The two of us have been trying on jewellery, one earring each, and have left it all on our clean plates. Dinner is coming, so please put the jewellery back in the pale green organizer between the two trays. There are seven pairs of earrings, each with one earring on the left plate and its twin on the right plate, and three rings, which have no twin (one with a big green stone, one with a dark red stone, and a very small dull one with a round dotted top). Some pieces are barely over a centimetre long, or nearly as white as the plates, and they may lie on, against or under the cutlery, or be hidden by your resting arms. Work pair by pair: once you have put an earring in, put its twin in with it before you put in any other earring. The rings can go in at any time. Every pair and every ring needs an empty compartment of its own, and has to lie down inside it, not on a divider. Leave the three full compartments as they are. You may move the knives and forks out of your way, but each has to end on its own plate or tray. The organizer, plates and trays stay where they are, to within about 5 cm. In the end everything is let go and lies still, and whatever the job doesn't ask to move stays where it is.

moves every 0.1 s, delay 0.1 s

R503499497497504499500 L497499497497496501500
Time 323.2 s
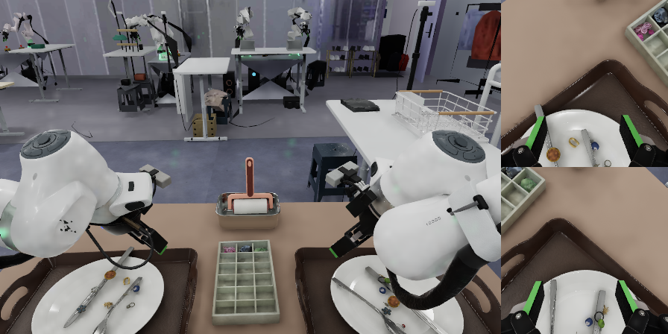C526 R553617394477584550579486560089e602506272 L443619399516587547583514445089e399505279

R506498495494508497500 L494498494494493502500
R511494491490512495500 L489493490491490503500
R514493488488515495500 L485491486490487503500
R519491484488515496500 L480490480489487503500
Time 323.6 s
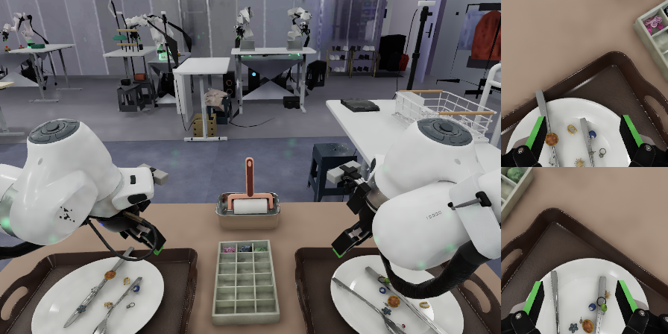C526 R556617391486590542586489550089e600507268 L440618396509591539589511455089e399505275

R521490482488515497500 L478489478489487503500
R523490479487515498500 L476488476488487501500
R522490480487515499500 L476487476488487500500
R519491483487515500500 L479489479488487500500
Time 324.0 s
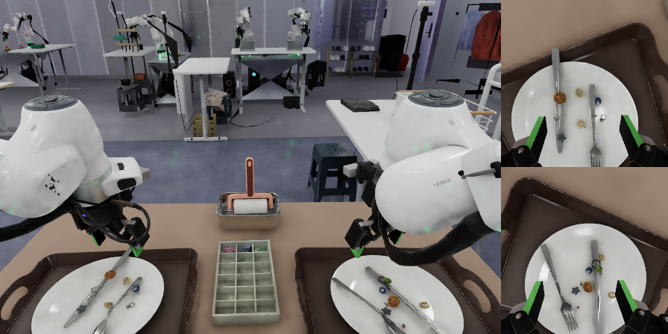C526 R565613383498596526595493531089e600507263 L430614386500597524596507472089e398506267

R518492484487515500500 L482491481489487500500
R512493488487515501500 L488493486489487498500
R509495491487515502500 L490494488489487497500
R506497495490511503500 L493495493491490498500
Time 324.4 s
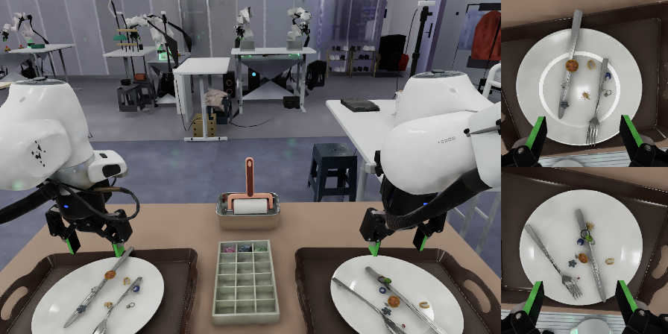C526 R572610376501600508600498508089e600507263 L423610379499600507600502491089e397506264

R504497497494507502500 L496497497494494499500
R501498498498504501500 L499499499498497499500
hold
hold
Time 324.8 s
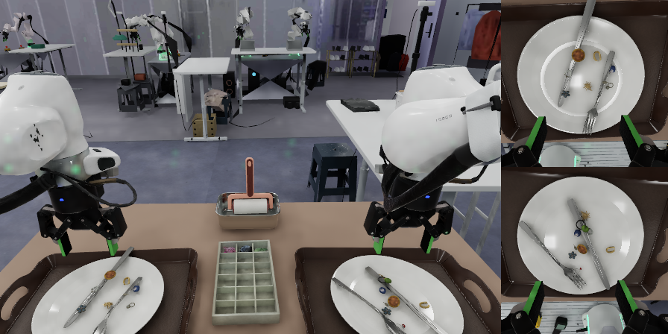C526 R574609375500600500600500499089e599507266 L421609377500600500600500499089e398506266

hold
hold
R500503500500506500460 L500505503500494500460
R500506499500513500460 L500510507501488499460
R500512498500519500460 L499519515501483499460
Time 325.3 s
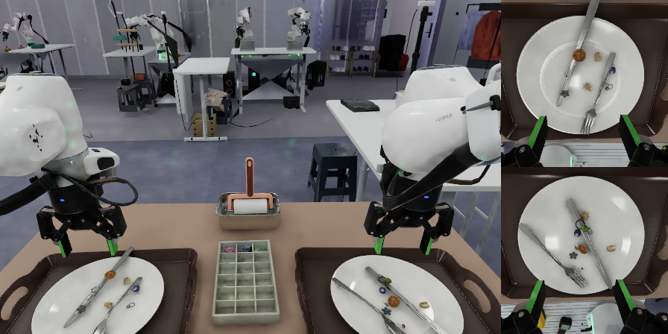C526 R574610375499600500600501492081e599507266 L421610378501600500600499506082e398506267

R500515498500523500460 L498524519502479498460
R501520498500524500465 L498528523502477498465
R501523498500524500474 L498529523502477499475
R501526497501524500484 L499525519502478499485
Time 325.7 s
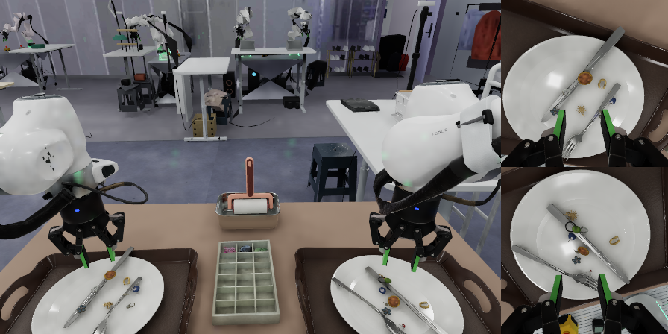C526 R574617374499600499591501458043e598507267 L420620386503600503593496537042e400505276

R501526497501524500493 L499519516502478499495
R501522497500524500500 L499511510502484499500
R501519498500525500500 L499507506501490500500
R500514499500524499500 L500504503500495500500
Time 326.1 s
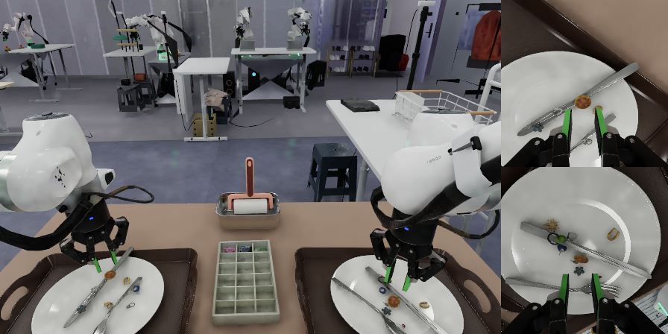C526 R575626373499600500569501428032e597507269 L420627391503600507579494561032e401505284

R500513498500524499500 L500502502
R500508499500518500500
R501505500501511500500
R500502500500505500500
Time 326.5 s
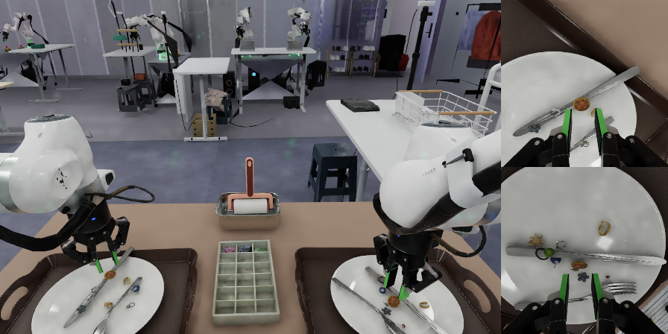C526 R575631372500600500544500410032e596507271 L420628391503600507577493563032e402505284

hold
hold
hold
hold
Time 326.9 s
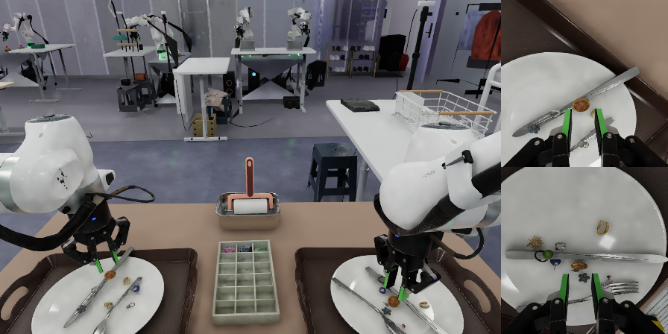C526 R575631372500600500542500409032e596507271 L420628392503600507577494563032e402505285

hold
R500507501 L500506500
R500514501 L499513500
R500517502 L499517500
R500515501 L500515501
R501510501 L500510500
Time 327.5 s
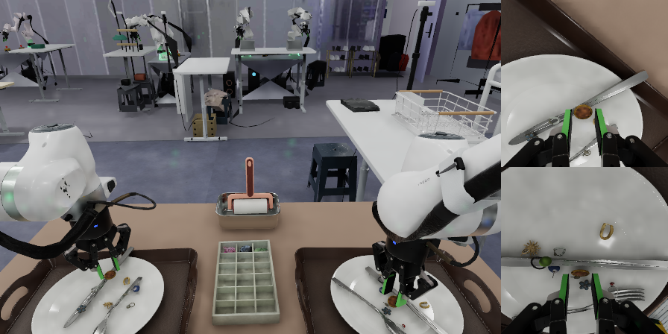C526 R575636372499600499542500409032e596507275 L420633392503600506577494563032e402505288

R501508500 L500507500
R501506501 L500506500
R501505500 L500505501
R501504500 L500504500
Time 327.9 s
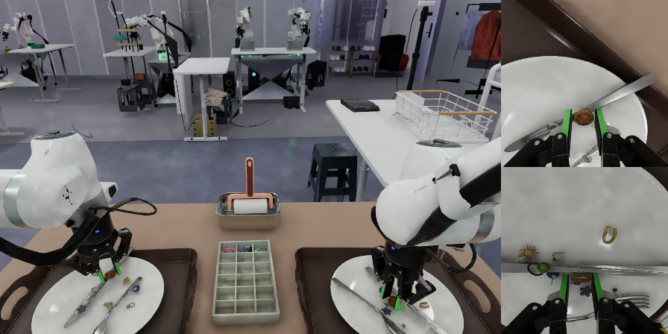C526 R575639372499600500542500409032e596507277 L420636392502600506577494563032e402506290

R501503500 L500505500
R501501501501500499468 L500504500501500500468
R501500500501500499468 L500503500501500500468
R501500500501500500472 L500504500501500500470
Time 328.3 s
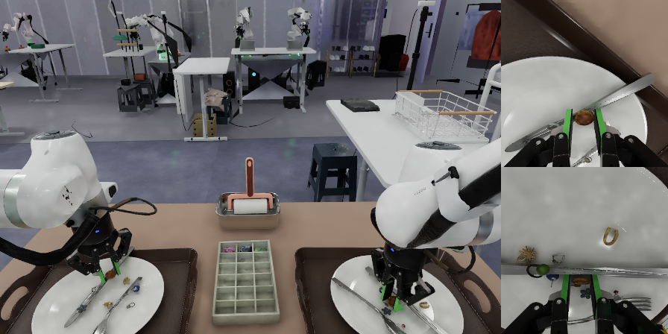C526 R575640373499600500542500409026e596507278 L420636392502600507577494563027e402506290

R501500499500500500477 L500503498500500500477
R501498499500500500477 L500501498500500500477
R501495500500500500477 L500499498500500500477
R500488500 L500493498
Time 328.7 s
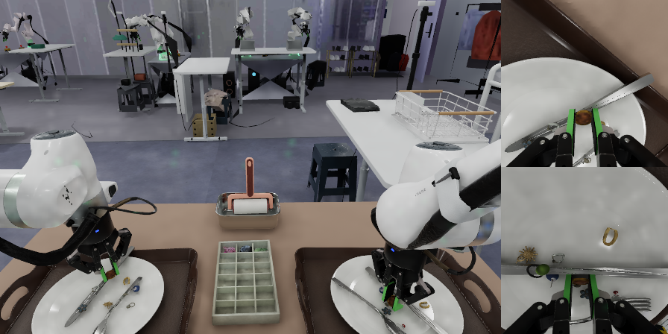C526 R575640373499600500542500409023e596507277 L420635392502600507577494563023e402506289

R500483500 L500486498
R499476499 L500478498
R499473499 L500476498
R499474499 L499479499
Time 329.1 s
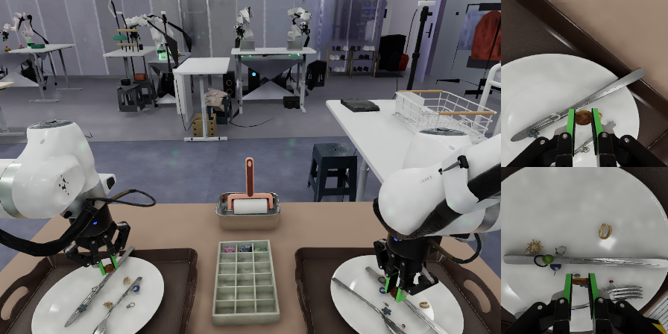C526 R575632373500600501542501409023e596507272 L420629392502600507577493563023e402505286

R499479499 L499483499
R499490500 L499492499
R498497500 L500497499
hold
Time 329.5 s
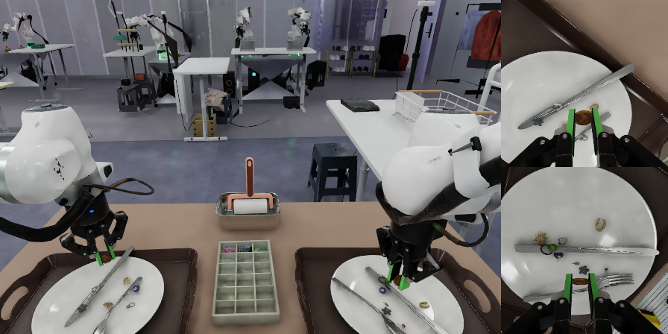C526 R575625373500600500542500409023e595507267 L420624392502600507577494563023e401505282

hold
hold
hold
hold
hold
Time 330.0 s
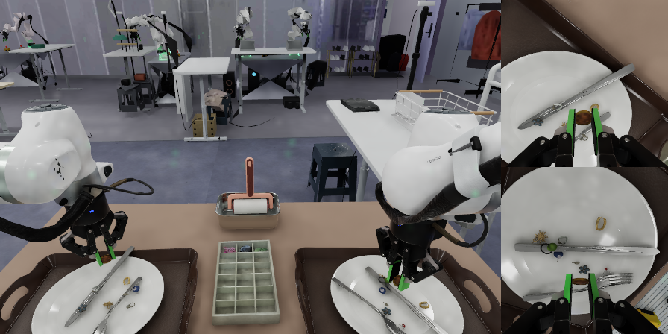C526 R575625372500600500542500409023e596507268 L420624392502600507577494563023e401505282

R489500505500495500490
R478499509500490500490
R464500515500485500490
R458500518500482499490
R447500522500482499490
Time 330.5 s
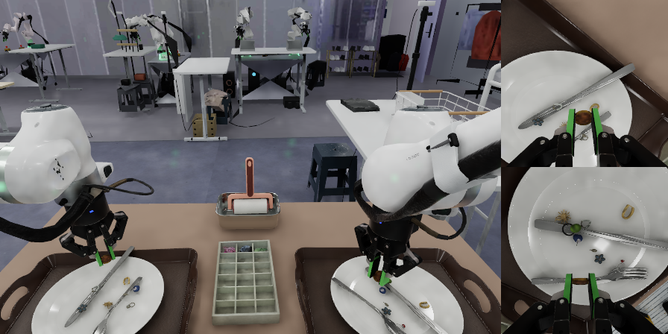C526 R563625376499600501557501418023e595507275 L420624392502600507577494563023e401505282

R440500525500482499490
R437499527499482499490
R438499527499482499490
R438499527500482499490
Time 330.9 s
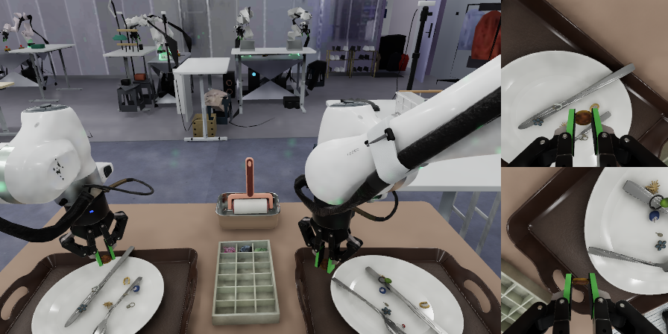C526 R537625386499600500578501438023e592509293 L420624392502600507577494563023e401505282

R438499526500481499490
R438499526500481499490
R439499528499482499490
R446502524499482499490
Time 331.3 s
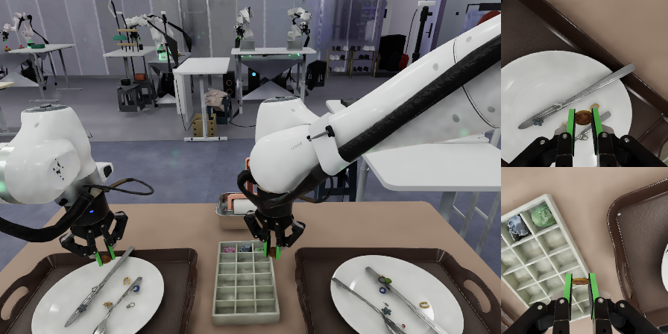C526 R510626397499600500593501463023e586518313 L420624392502600507577494563023e401505282

R452505522500482499490
R463508518501482500490
R470510514500481499490
R484512509500486499490
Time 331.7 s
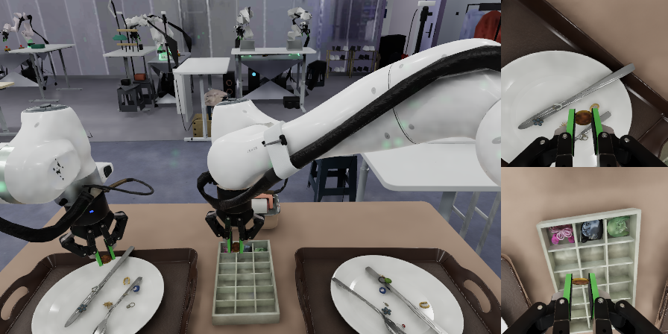C526 R491630404499600500600501491023e576531327 L420624392502600507577494563023e401505282

R493511506500492499490
R500509502500496500490
R500507502
R500506501
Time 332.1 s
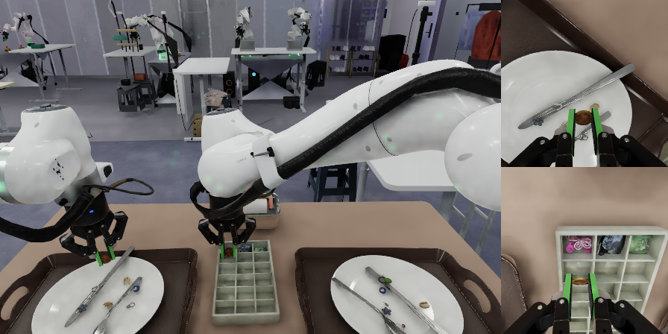C526 R487635406500600499600500502023e573536331 L420624392502600507577494563023e401505282

R501505501
R501500501501500500514
R501497502501500500506
R502489501501500500506 L510500502499503500490
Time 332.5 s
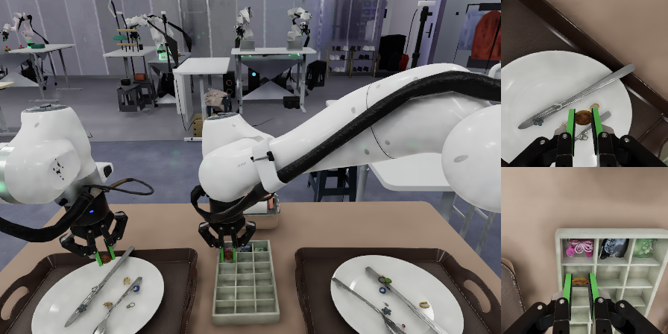C526 R487637406499600499600501502027e573537331 L420624392502600507577494563023e401505282

R503481500 L520500504499507500490
R515475493500503499500 L534501508498510501490
R526474487499506500500 L539501510498512501490
R543482480500509500500 L549501512498513501490
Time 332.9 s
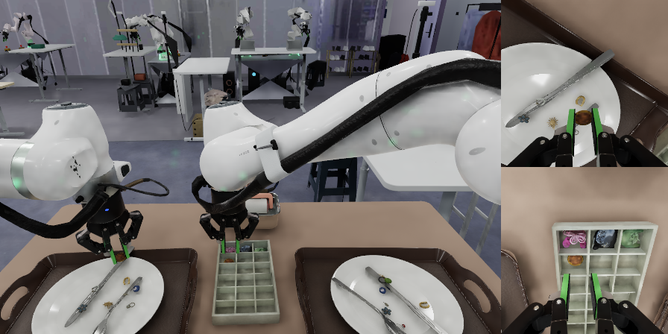C526 R491630404500600499600500499029e576532327 L430624393502600506584495554023e403505286

R552489476501510500500 L555500513498512500490
R558497471501510500500 L558501514498512501490
R559498470500510501500 L558501515498512501490
R560499470500510501500 L557501515498512501490
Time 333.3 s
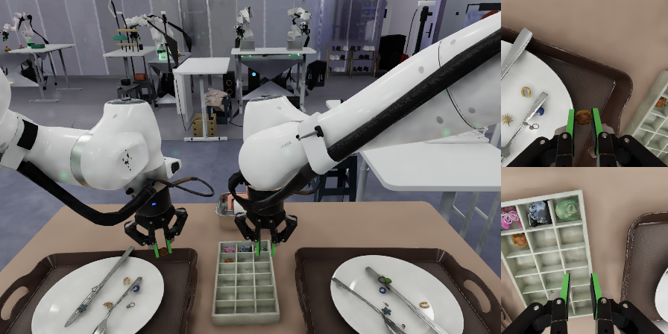C526 R512625395500600499599500484029e586518313 L453624398502600504593496537023e407508297

R560499471501510501500 L557502514498512501490
R559500470501510500500 L550506513498512501490
R559500470501510500500 L544509511498512501490
R557500472500510501500 L533512509498513501490
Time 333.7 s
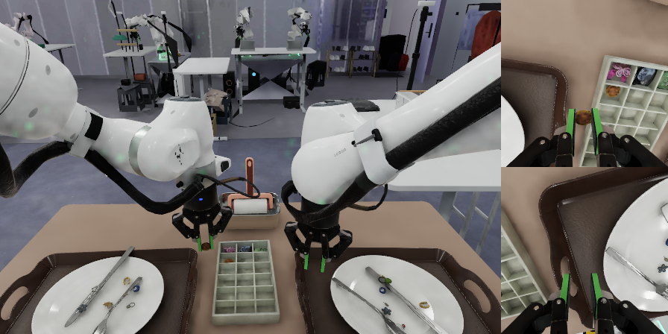C526 R538625383500600500595500469029e592509292 L476626403501600502598498519023e413513310

R556500473500510501500 L527513508499513501490
R548506477500510500500 L515513505499509501490
R540511480501510500500 L507513503499505501490
R529514485501510500500 L501511501
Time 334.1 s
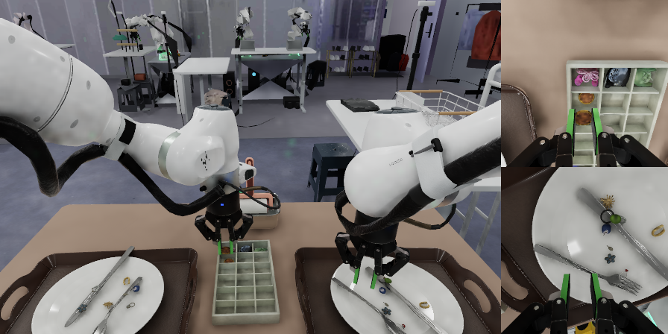C526 R560627373499600499589500454029e595507275 L485631406500600500600500503023e418518318

R525513488501511500500 L501510501
R516509492500508500500 L501508501
R511507495500505500500 L500507501
R505502498 L500503501500500500514
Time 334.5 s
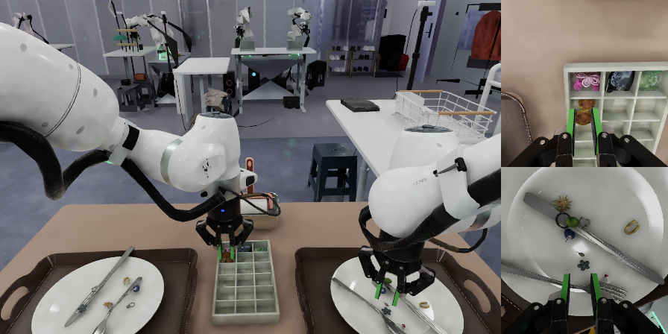C526 R569632368499600500582501443029e596507270 L485635406500600500600500502023e418519320

L501501500500500500506
L500491500500500500506
L499482500
L485476493499497499500
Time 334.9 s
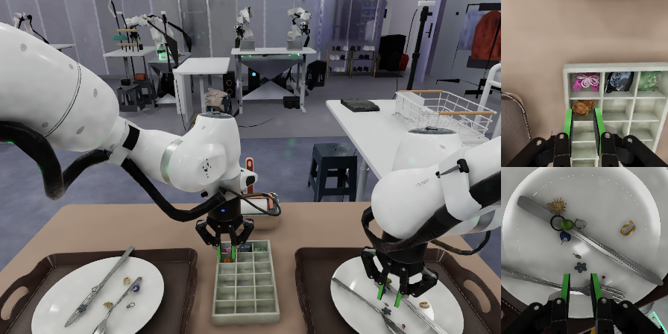C526 R570632368499600500581501442029e596507270 L485633406499600501600501502029e418518319

L474477487499494499500
L456485479500490498500
L449490474501488498500
L441498469501488498500
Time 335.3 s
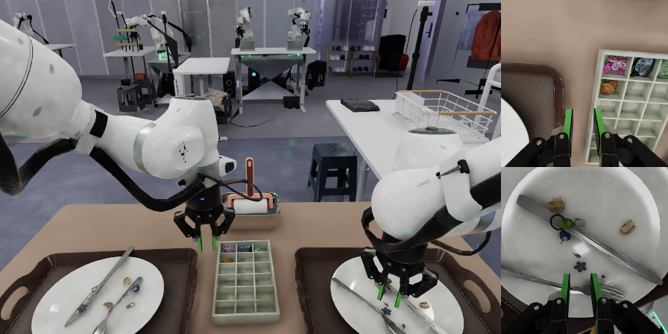C526 R570632368499600500581501442029e596507270 L472624400500600500599500514029e412512307

L440501470501488498500
L440501470501488498500
L440501471501488498500
L442500471501488499500
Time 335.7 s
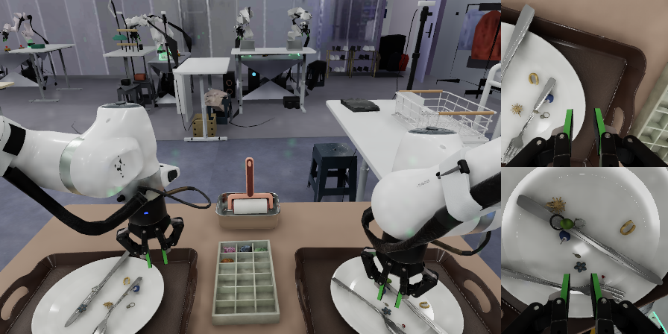C526 R570632368499600500581501442029e596507270 L446624388502600502594498533029e405506287

L444501472502488499500
L452505476502488499500
L459508479502488498500
L469511485501488499500
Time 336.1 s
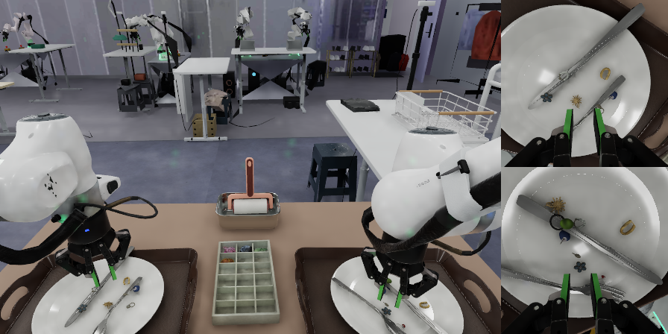C526 R570632368499600500581501442029e596507270 L423625376502600505587496550029e400505270

L475511488501488499500
L484509493501491500500
L489506495501494500500
L496502498
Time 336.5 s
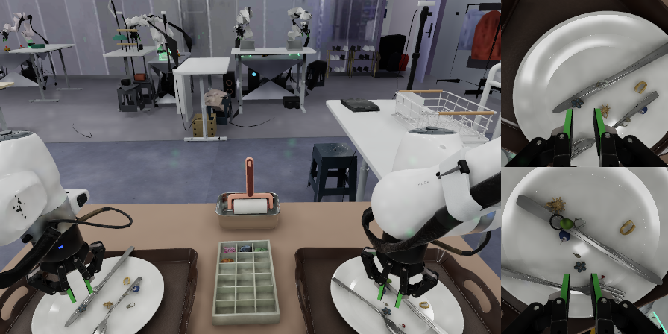C526 R570632368499600500581501442029e596507270 L414629372502600507578494563029e400506264

hold
hold
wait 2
R500507500 L500507500
R500514500 L499514500
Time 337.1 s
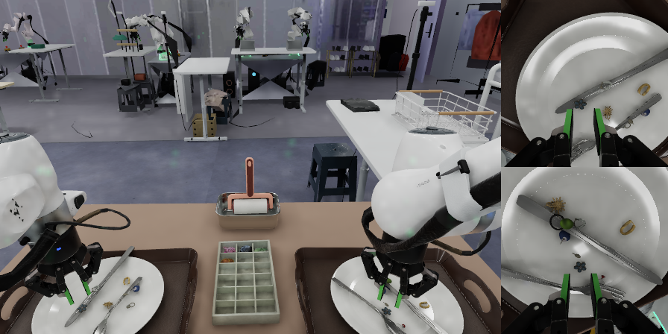C526 R570632368499600500581501442029e596507270 L413630371502600507577494564029e400506264

R500518502 L499518500
R500517502 L499516501
R500512502 L500510500
R500509501 L501508500
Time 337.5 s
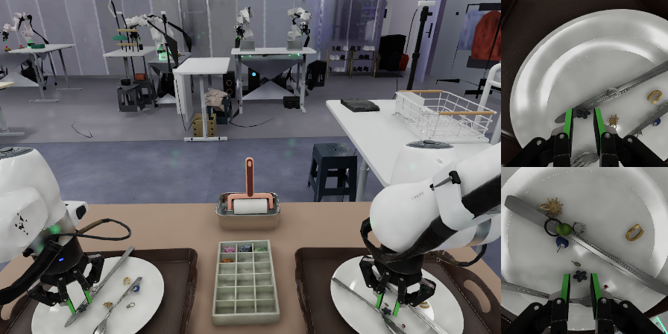C526 R570639368499600499581501442029e596507274 L412636371502600507577494564029e400505269

R500506502 L501506500
R501505501 L501505501
R501504501 L500504501
R500504501 L500503500
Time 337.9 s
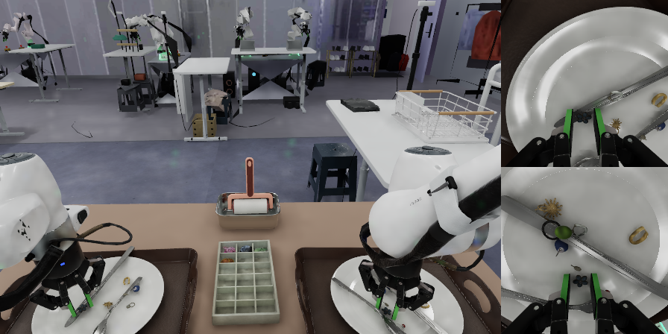C526 R570641368499600500581501442029e596507276 L413638371502600507577494564029e400505271

R500502502501499499471 L500502500500501499471
R500501501501500499471 L501500500500501499471
R501502500500500499474 L500500500500500500474
R501502500500500500484 L500501499500500500484
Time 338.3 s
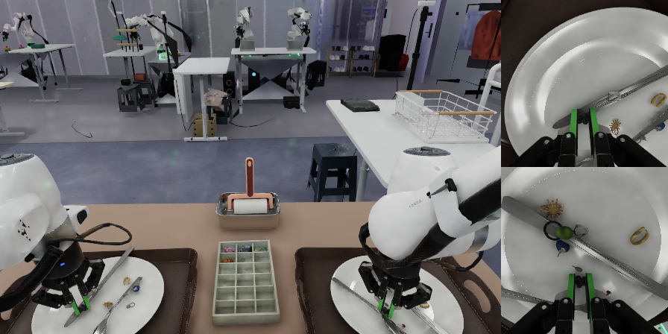C526 R570641368499600500581501442016e595507276 L413638371503600507577493563016e400505271

R501499500500500500485 L500499499500500500484
R501497500500500500485 L500496499500500500484
R501489500 L500489499
R500481500 L500484499
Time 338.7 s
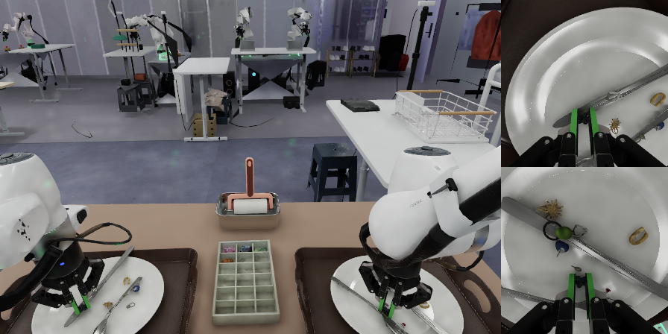C526 R570640368499600500581501442016e595507275 L413637371503600507577493563016e400505270

R499473500 L500477500
R499470499 L499474500
R499473500 L499475500
R499477500 L499480499
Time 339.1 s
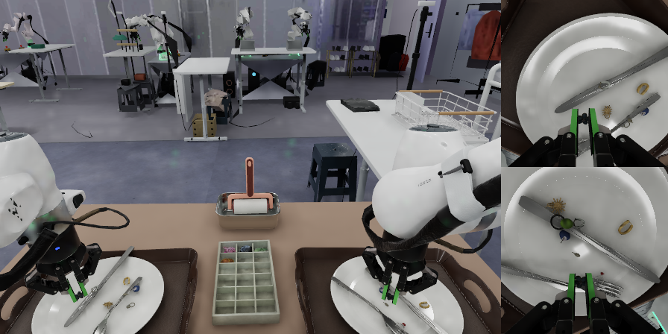C526 R570629368500600501581501442016e596507268 L413628372503600508577493563016e400506263

R499489500 L499491499
R499496500 L499497499
hold
hold
